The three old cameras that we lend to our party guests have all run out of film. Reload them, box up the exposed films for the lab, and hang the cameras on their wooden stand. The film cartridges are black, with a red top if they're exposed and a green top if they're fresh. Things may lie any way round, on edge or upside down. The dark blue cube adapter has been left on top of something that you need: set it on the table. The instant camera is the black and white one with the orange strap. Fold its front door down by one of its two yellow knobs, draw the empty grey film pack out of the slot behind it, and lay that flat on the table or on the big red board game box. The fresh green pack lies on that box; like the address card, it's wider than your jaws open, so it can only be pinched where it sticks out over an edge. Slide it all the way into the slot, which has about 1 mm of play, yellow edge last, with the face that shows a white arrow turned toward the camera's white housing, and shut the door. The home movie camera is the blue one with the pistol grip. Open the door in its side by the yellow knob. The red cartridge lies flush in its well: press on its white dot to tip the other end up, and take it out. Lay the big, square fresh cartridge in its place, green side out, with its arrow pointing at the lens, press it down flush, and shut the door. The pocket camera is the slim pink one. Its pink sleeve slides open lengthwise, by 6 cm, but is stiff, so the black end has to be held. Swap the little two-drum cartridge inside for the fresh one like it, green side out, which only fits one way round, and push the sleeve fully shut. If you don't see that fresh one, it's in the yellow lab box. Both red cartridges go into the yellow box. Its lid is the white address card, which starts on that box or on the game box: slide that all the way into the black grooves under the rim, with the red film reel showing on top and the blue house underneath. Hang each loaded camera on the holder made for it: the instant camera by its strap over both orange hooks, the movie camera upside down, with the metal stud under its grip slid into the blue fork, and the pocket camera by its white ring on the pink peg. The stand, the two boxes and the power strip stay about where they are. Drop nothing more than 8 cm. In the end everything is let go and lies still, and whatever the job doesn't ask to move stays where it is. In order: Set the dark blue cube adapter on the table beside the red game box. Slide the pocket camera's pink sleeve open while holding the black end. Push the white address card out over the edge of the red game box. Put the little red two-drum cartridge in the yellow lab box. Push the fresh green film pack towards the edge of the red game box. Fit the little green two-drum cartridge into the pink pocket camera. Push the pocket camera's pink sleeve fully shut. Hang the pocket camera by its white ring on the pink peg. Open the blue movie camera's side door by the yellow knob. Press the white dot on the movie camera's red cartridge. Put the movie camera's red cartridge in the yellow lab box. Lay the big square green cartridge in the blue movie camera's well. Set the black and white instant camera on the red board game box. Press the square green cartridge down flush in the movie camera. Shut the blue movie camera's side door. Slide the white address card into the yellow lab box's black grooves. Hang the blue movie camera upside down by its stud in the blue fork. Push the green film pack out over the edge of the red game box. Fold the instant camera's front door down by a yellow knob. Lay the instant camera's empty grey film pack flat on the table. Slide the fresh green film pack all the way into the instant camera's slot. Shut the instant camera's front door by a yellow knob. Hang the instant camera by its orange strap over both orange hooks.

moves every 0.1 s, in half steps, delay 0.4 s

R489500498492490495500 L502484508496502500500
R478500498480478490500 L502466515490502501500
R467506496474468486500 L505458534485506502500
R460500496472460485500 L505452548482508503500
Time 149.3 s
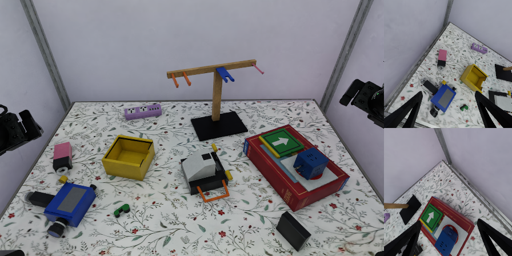C540 R612600381515574566581530449094 L396602358492572569587471540094

R459504490472456485500 L506470554477510502500
R459506486470454483500 L505486555472512503500
R459510483470454483500 L505500553472514503500
R457514482470452483500 L502504553472514503500
R457514478471452486493 L499514549475512503500
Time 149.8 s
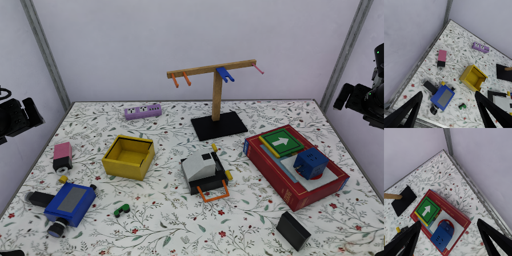C540 R608604381511581557588519456094 L396598365492578562587475542094

R459512479471452486493 L496520547475512503500
R460512477471452489495 L493526545475510503500
R461510475471452489500 L488528545476510501500
R462512474472450492500 L484532544476508501500
R462512471472450492500 L479536541476508501500
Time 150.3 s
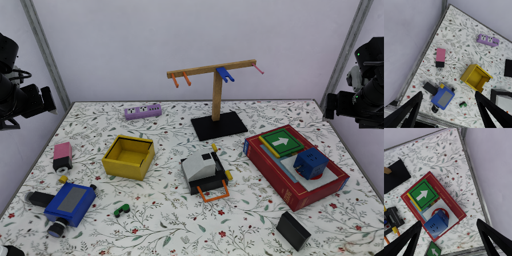C540 R601609379506590542597504478090 L397601378495589546590484541094

R462512471471450493500 L479540537477508499500
R461512468471450493500 L479542534477508499500
R464512468470450495500 L476544530478508498480
R463514465470450495500 L475546529478508498480
R466520464471450498500 L474548526479506496487
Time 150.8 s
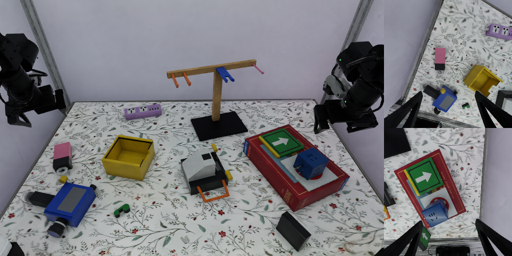C540 R594614375502597524600496507088 L395612389496596529592492539094

R464528463471450498500 L473550523479506496500
R476518471478464500500 L473550521479506496500
R485506479486476500500 L472550518480506494500
R492498483492488502500 L471550515482504495500
R494494487493492503500 L471552512483504494500
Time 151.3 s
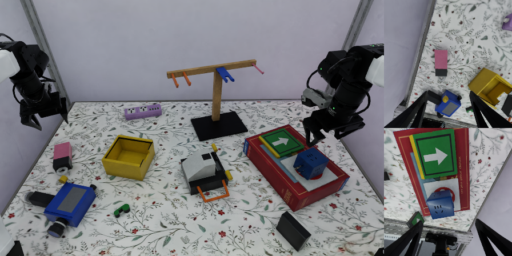C540 R588619371502600509595496532088 L392623396498599516593496537074

R493494489494494501500 L472548511484504495500
R493494489494494501500 L475542510489504495500
R494494491 L479532508490504496500
R495494497 L483522508495504497500
R497494501 L485512512
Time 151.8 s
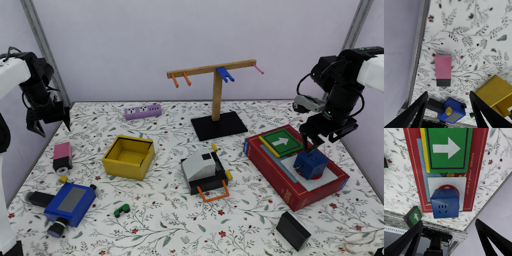C540 R586621369501600503590497543088 L386637402500600504593498536074

R499496502 L486508510
L486506510
L487506513
L487508513
L488508516
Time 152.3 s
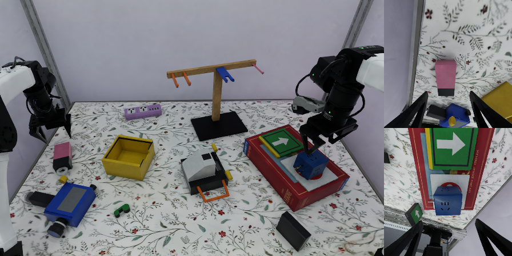C540 R586621368501600501589499545088 L384644403501600499594499535074

L487506513
L489500510
L490494508
L491492506
L491492506
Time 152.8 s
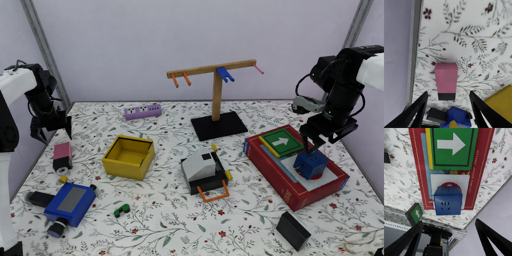C540 R585621368501600501589499545088 L384647404502600498594499535074

L492492505
L492492505
L496496500
hold
hold
